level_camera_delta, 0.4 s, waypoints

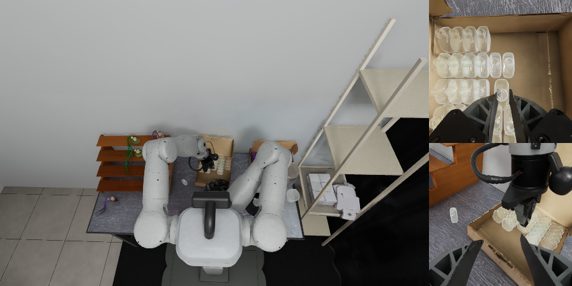R -42 1142 485, -33 59 74, 83 -20 52, 51. L -28 1243 627, 34 94 -2, -15 4 -99, 15. Camera 1308, -1 84 54, 100 2 0

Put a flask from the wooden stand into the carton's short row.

R500500500500500500501 L502510502500500500485
